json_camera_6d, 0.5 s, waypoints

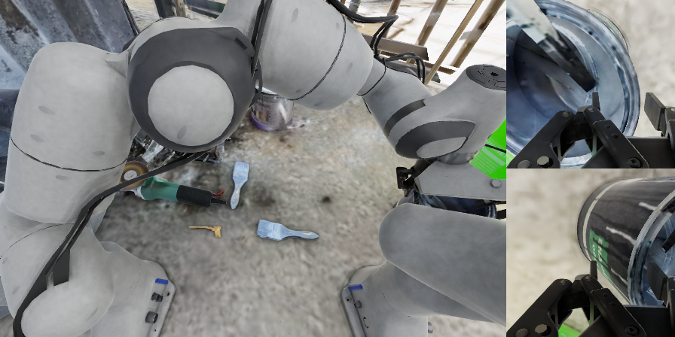R 574 100 596, -29 42 86, -87 -48 -6, 54. L 424 63 630, 21 58 79, -95 -6 29, 50. Camera 701, -1 -57 -82
{"right": {"position": [0.574, 0.100, 0.596], "rotation": [-0.391, 0.768, -0.508, -0.874, -0.482, -0.056], "gripper": 0.054}, "left": {"position": [0.424, 0.063, 0.630], "rotation": [-0.216, 0.811, -0.543, -0.954, -0.058, 0.294], "gripper": 0.050}}

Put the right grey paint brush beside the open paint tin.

{"right": {"position": [0.573, 0.102, 0.594], "rotation": [-0.382, 0.765, -0.518, -0.877, -0.476, -0.057], "gripper": 0.054}, "left": {"position": [0.413, 0.073, 0.628], "rotation": [-0.216, 0.797, -0.564, -0.962, -0.074, 0.263], "gripper": 0.050}}
